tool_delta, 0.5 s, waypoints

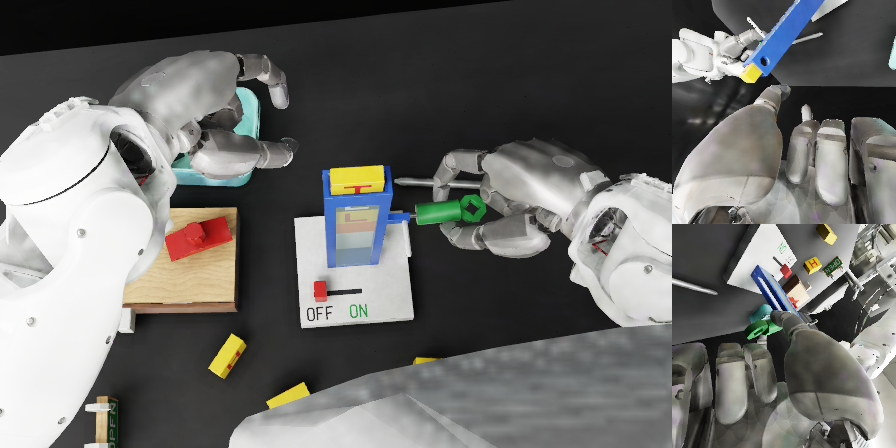R 110 722 245, -61 79 -5, 8 0 -100, 16, tips -42 -84 194, -42 -109 196, -24 -79 96, -4 -83 91, 16 -88 80. L -48 609 292, 59 80 11, -22 3 97, 33, tips -46 73 197, -44 114 197, -25 76 99, -5 79 94, 14 82 84. Camera 871, 0 95 31, 100 0 0

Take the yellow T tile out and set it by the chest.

R500500500500500500494t500501500i500501500l500500500 L460453491506486510502i500500500
